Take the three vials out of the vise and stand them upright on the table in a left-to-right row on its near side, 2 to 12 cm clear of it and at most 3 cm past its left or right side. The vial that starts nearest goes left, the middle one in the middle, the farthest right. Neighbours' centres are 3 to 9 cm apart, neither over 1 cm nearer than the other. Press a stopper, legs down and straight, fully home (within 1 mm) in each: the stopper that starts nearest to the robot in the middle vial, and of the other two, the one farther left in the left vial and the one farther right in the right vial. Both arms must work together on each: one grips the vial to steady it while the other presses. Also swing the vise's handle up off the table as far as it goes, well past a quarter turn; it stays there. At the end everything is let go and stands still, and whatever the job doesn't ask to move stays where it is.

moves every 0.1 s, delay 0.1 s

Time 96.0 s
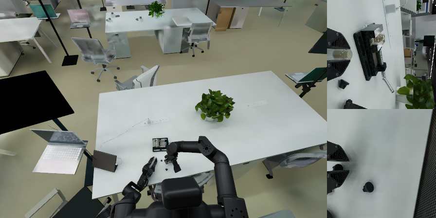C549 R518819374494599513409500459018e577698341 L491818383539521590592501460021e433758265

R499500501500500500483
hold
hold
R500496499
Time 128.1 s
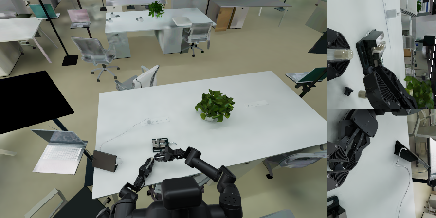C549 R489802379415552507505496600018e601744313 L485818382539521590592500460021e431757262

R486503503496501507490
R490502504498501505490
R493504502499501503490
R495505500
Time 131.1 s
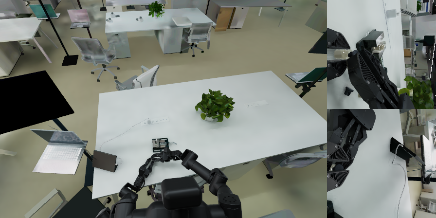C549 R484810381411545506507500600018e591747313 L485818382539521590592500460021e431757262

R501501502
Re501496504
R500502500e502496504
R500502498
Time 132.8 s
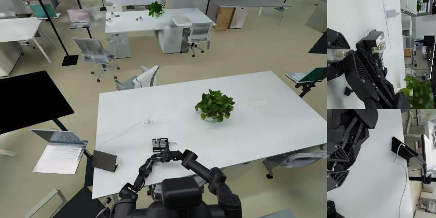C549 R483812381411546506507500600018e590747314 L485818382539521590592500460021e431757262

R500498500500500500507
R501496500
R501491500
R500487500
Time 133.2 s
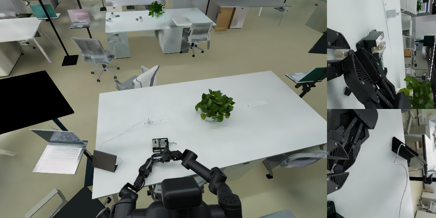C549 R484811381411546506507500600025e591747314 L485818382539521590592500460021e431757262

R501489502500500501481
R502493503501500501481
R502499503501500501486
R500502503
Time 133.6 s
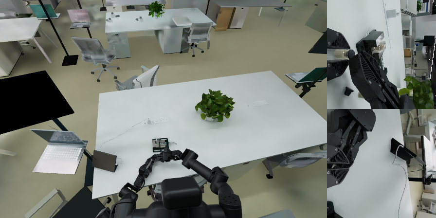C549 R484809380411546505506500600005e593746314 L485818382539521590592500460021e431757262

R500503502
R499503501
R499504501
R499505500
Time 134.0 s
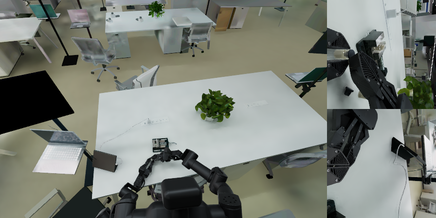C549 R484810381411545506506500600003e591746314 L485818382539521590592500460021e431757262

R500507500
R501506499
R502506499e502498502 L502500499
R502506499 L503500499
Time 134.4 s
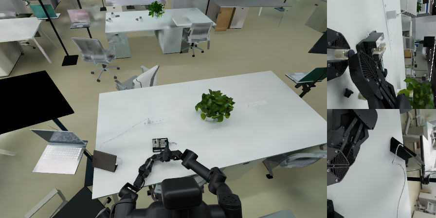C549 R483811381410544506506500600003e590747314 L484818382539521590592500461021e431757262

R502506498 L503500499
R502506499 L503500499
R502506499 L503500499
R502506498 L503500499
R502506498 L503500499
R502500498 L503500499
R502494498 L503500499
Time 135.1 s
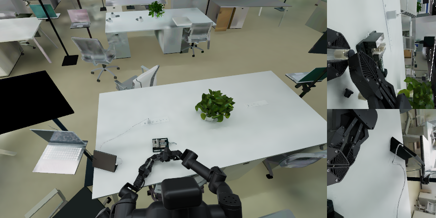C549 R483811381411544506506499600003e591746315 L484818382539521590592500461021e431757262

R502494499 L502500499500500500505
R500496500
R500497502
R500497501
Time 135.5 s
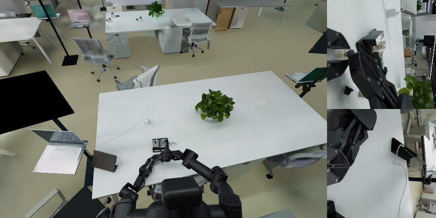C549 R484810380411546505506500600003e592746315 L485818382539521590592500460021e431757262

R499497501
R499497502 L498500500500500500514
R499498502 L499500500500500500513
R500498501 L499499500500500500510
hold
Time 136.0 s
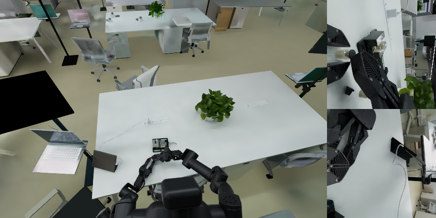C549 R484809381411545506506500600003e593745315 L485818381539521590592500460032e431757262

L500498501
L500498501
hold
R499501501499500494500 L495496491
R497501501499500489500 L490494481
R496497500500500487531 L481493477497501502539
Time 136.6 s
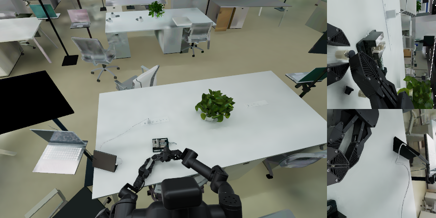C549 R484810381415552506507501600003e593744317 L483816378539521590592500460033e427754259

R498498499499499486531 L475490478495502503539
R498497499500499489524 L477489484496502503530
R497500501501499495509 L478490497495502503512
R498506499 L474488509494502503500
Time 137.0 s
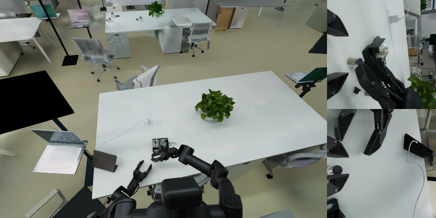C549 R484810381423564505507500600033e593740320 L475813372540528587591501458070e418747255

R500510499 L470483516495503504500
R500507498 L481487512497502503500
R499506497 L488485518497502502500
R499506498 L491484524495502503500
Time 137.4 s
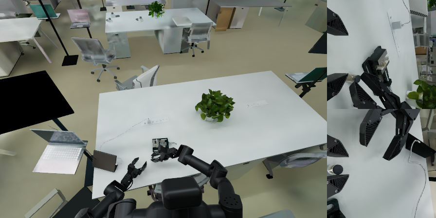C549 R484812382424564506507500600034e591741320 L465809377541537583590500456071e409739259

R499507498 L487476532496502504500
R500505497 L503477530495503503500
R500504497 L515480529495503503500
R500503497 L524480530496503503500e510508524
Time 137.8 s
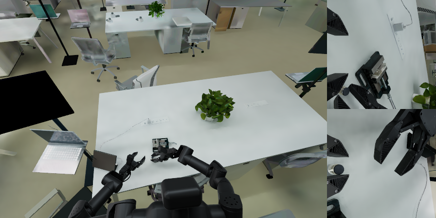C549 R483813382423564505507500600034e591741320 L464802388541546578588501453071e407736266

R500503498 L517487520498502502500e509508516
R500502498500500499480 L519485519498502501500
R499502498500500499480 L522489520495503503500
R499501498500500500484 L525485522496503502500
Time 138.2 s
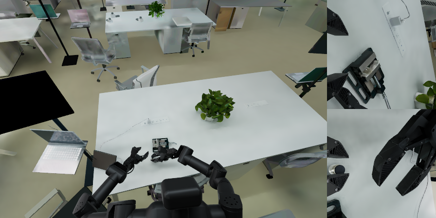C549 R484814381424565505507500600025e591741320 L470799395542552575587501451071e410738273

R500501499500500500494 L522487520497502502500
Re501496503 L518492517497501502500
Re501496504 L514493514498501501500
R502500501 L507496508
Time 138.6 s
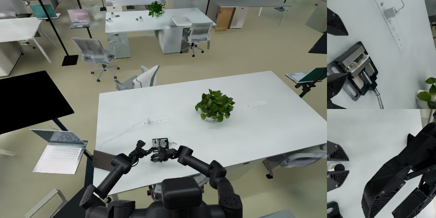C549 R483814381424564505507500600019e591741320 L478795402542557571586500449071e414740283

R502499501500500500506 L502500503
R502495501 L501502500
R501491501
R499491501
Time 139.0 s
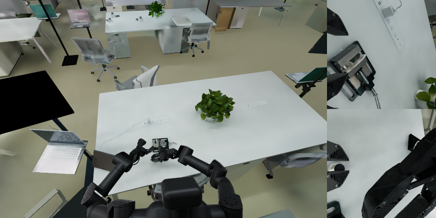C549 R484813380424565505507500600019e592740321 L479794404542557571586500448071e415740285

R497489502
R497490501
R497489502
R498489501
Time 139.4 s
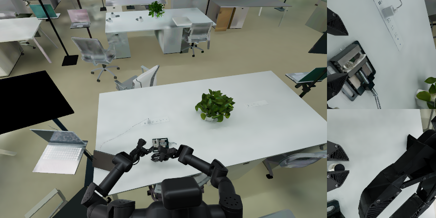C549 R484811380424565505506500600019e593739321 L479795404542557570586500448071e415740285

R498489502
R498489502
R497490501
R497493501
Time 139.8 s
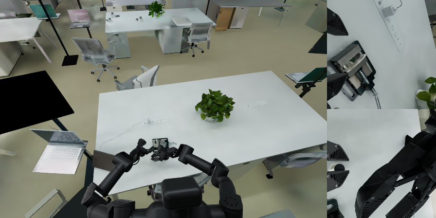C549 R484808381424565505506500600019e594738321 L479795404542557570586500448071e415740285

R498495501
R498496501
R498496501
R497496501
R498497500
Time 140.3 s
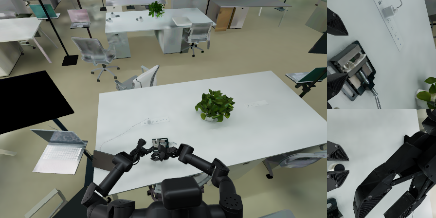C549 R484808381424565505507500600019e594738322 L479795404542557570586500448071e415740285

hold
hold
hold
hold
R512500504 L508505504500493501463
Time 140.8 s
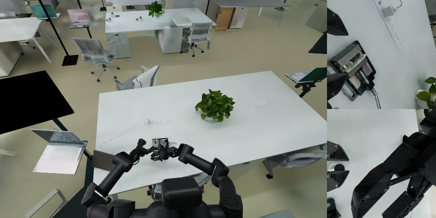C549 R483807381424564505506500600019e595738322 L479795404542557570586500448071e416741286

R524499507 L517510508499485501463
R534500510 L526512507499483499471
R535498511 L525512508500483499488
R524498508 L515510505499489499500
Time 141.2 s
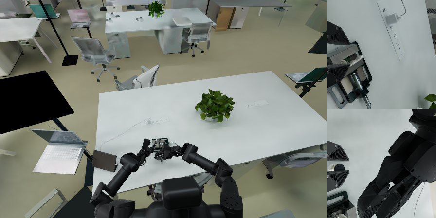C549 R495807384424564505506500600019e599737321 L486799408523558578595502470036e427749288

R513509505 L514512505500490499500
R507518502 L512516510501486500500
R506522500 L516519506500491498500
R502518498 L509517504
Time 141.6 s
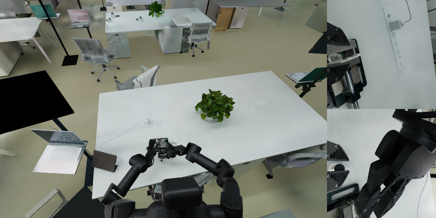C549 R499811386424564506507499600019e601737320 L491803411513557581599501483034e437754289

R499509498499500500516 L501510502
R499505497499500500516 L501503500
R500502498499500500513
R500502498499500500505
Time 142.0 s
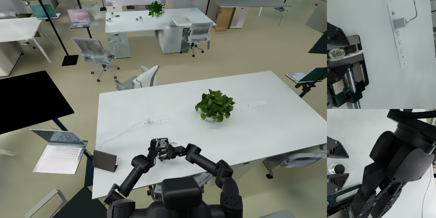C549 R499814386424564505507500600031e600738320 L492807412513557581599500484034e440755289

R499502498
R499501499
hold
L500499501500500500466
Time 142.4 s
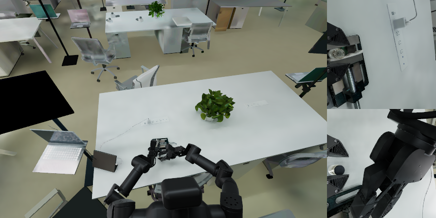C549 R499814386424564505507500600034e599738320 L492807412513557581599500485034e440755290

R500499500 L500499501500500500466
R500489500 L500500500500500500476
R500480500 L500500500500500500482
R500479503 L500500500500500500482
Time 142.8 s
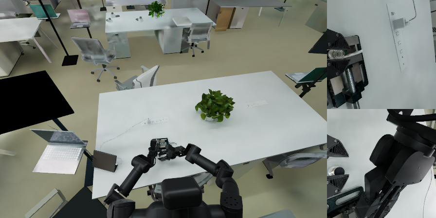C549 R499811385424565504507502600034e601738320 L492807412512557581599500485019e440755290

R500488503 L500494500500500500482
R500496502 L500489500
R501498502 L500489501
R501499502 L500489502
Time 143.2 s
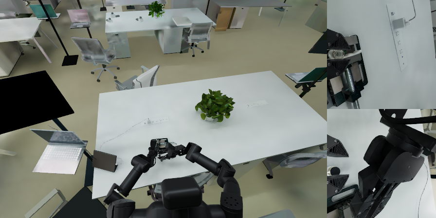C549 R498809385424564504507501600034e602736320 L492804412513557581599500484019e440755290

R501499502 L499492500
R501499502 L499491501
R501499502 L499492501
L499492501
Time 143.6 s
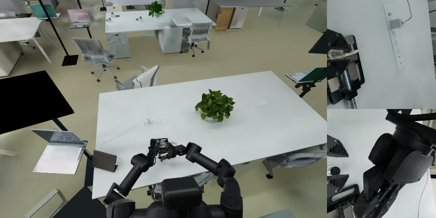C549 R499808385424564505507501600034e602736320 L492802412513557581599500484019e439755290

L499492501
L499493501
L499495501
L499498501
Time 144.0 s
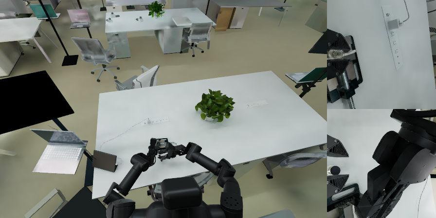C549 R499808385424564505507501600034e602736320 L492799412513557581599500484019e438754290

hold
hold
R503495494500501499500 L496499489500503500490
R506491489499503497500 L493499478500506500490
R503493490496506495500 L490502468499508501490
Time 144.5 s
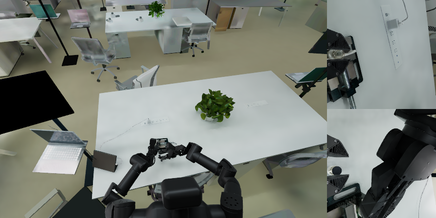C549 R501807384425566507510501600034e604736320 L491799408516557581598500480019e434753287

R500498493494509493500 L491502464499509501490
R498498496496508494500 L492502471499508500490
R497497496496509494506 L492502471500507500490
R499499496495511493506 L492502471500507500490
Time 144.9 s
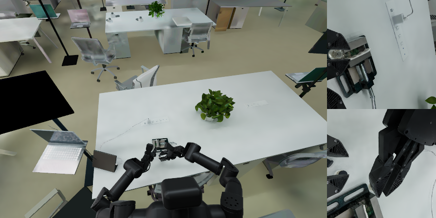C549 R502807383433574511522506597034e605735320 L488799397524558578596501470019e425751280

R496497496496508495505 L494504474500506500490
R496498496496508496500 L495503480500505500490
R498501496496509495500 L496503482500505500490
R497501495497508496500 L495502484500504500490
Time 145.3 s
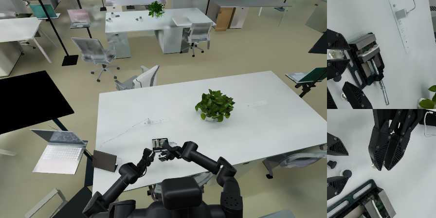C549 R503807382442580516537508593039e601736321 L486799388530557576593501463019e418747273

R496500496498505498500 L497502489
R498502495497509496500 L499502495e500501494
R499503495495514493500
R495503493495516493500 L502500499
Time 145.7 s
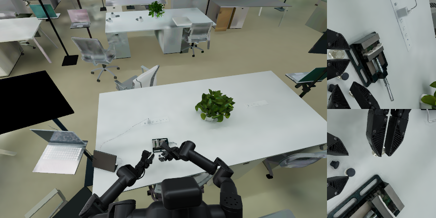C549 R504808382454586521552507585040e594739320 L485800385532557575592501460019e415745270

R496503496496516493500
R496505494495517494500
R496504494496517494500
R494506493497513496500e475507494
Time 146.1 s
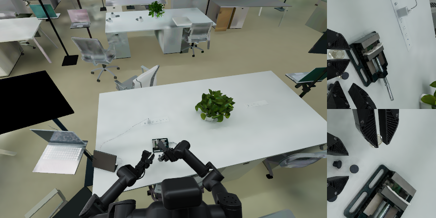C549 R505809382469591528570502572040e582745317 L485800385532557575592501460019e416745270

R494507493497509498500e490501499
R502509498499507496500
R498505498499505498500
R496503496
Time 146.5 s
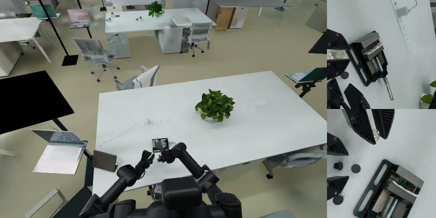C549 R504812381478593530579499561040e575747315 L485800385532557575592501460019e416745270

R498502497e504499502
R499501498e505498502
R502501500
hold
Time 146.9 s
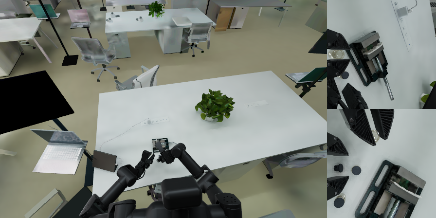C549 R504812380478593529580500561040e574746315 L485800385532557575592501460019e416745270

R498500499
R498500499
hold
hold
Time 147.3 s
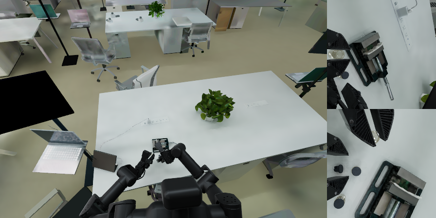C549 R503812380478593529580500561040e574746315 L485800385532557575592501460019e416745270

hold
hold
hold
R502509499500500500490
R503517498500501500489
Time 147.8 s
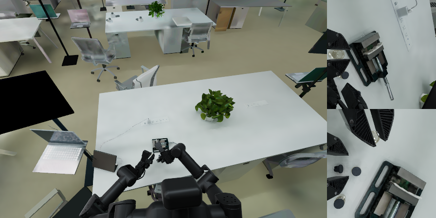C549 R503813380477593529580500561038e575746316 L485800385532557575592501460019e416745270

R504518498500501500491
R501515497e511496505
R501508498500500500470e509494506
R504503501501499498471
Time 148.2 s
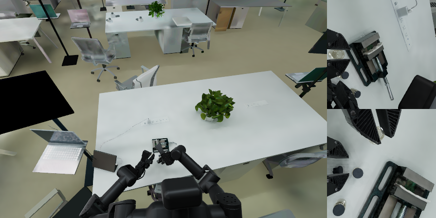C549 R504819379477593529580501560021e577746316 L485800385532557575592501460019e416745270

R500500500500499499480
R499500500500500500483
R499500500500500500483
R499500500500500500483
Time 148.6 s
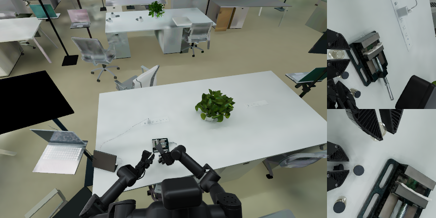C549 R504818380478593530580500560017e578746317 L485800385532557575592501460019e416745270

R499500499
hold
R500496500
R500491500
R499483500
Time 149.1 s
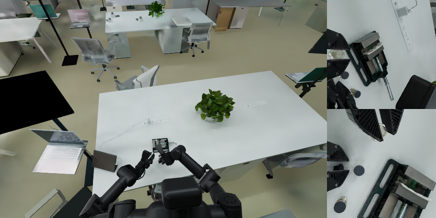C549 R505817379478593529580500560017e578745317 L485800385532557575592501460019e416745270

R498479501e508491510
R498486501e508491509
R504495505
R501500502
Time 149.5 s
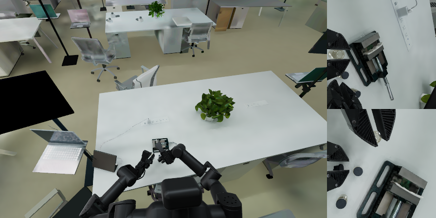C549 R504812379478593529580500560017e580743319 L485800385532557575592501460019e416746270

R500500501
hold
R499495501501495504490 L500511500
R498490502501491507490 L501522500
R500488505503490507490 L501531498
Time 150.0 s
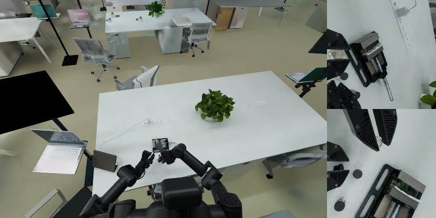C549 R503811379472592528577504564017e582742320 L485802385532557576592501460019e416746270

R498487504504489508490e529484509 L501530498
R498489502503489508490e529483508 L500523498
R500489504504489506490 L500518498
R498489504504489507490 L500509499499500500514
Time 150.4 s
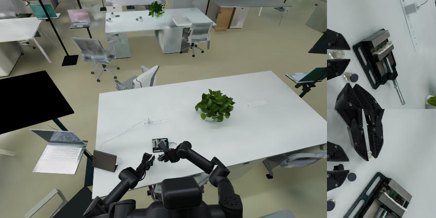C549 R501806380457587525565510575017e593737322 L485811385532557576592501460019e419749270

R496489503504489508490 L500505499499500500512
R498490503504490507490 L500501500500500500510
R497490502504490508490
R497490502505490508490 L500504499507500496500
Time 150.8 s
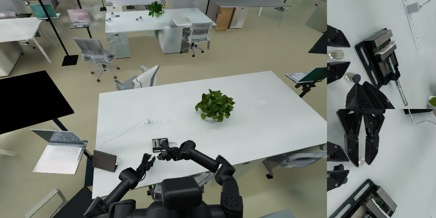C549 R498801381441578521549514586017e601734323 L485813385532557575592501460029e421750268

R497491502505491508490 L500507499514500493500
R495491501505491508490 L499517492514500493500
R496492502505491508490 L499517493514500493500
R495493502505491508490 L498516494514500492500
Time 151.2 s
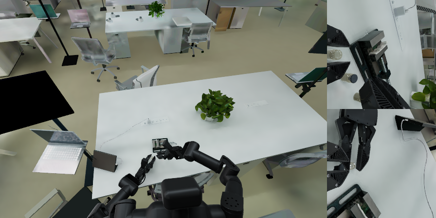C549 R496797382429568517535513593017e606732322 L486814386537534586592501460029e425753264

R495494503505492508490 L497516495514500492500
R493495502506492509490 L497512496508499496471
R493497501506492509490 L497508498501499500471
R493501500505492508490 L499500501500500500480
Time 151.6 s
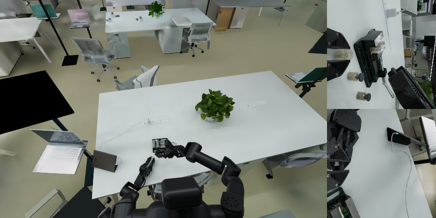C549 R492793383418556513522509597017e608733321 L486818384539521590592500460021e433758263

R492501501505492508490 L499500501500500500480
R489502500505493509490 L499495501500500496480
R489503500506493509490 L498491501500500493490
R486507499504495507490 L497489500499499489490
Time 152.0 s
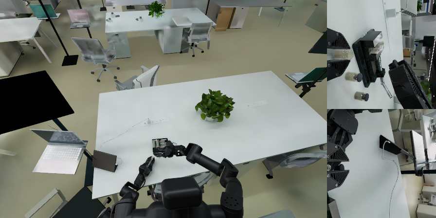C549 R488792384411545508511503599017e605736320 L485816384540519590592497460021e433758262

R484508500502497505490 L498489500499499487490
R487506499501498503490 L500492500500500491490
R490506500 L498495500499500492490
R491507500 L497495499499500492490
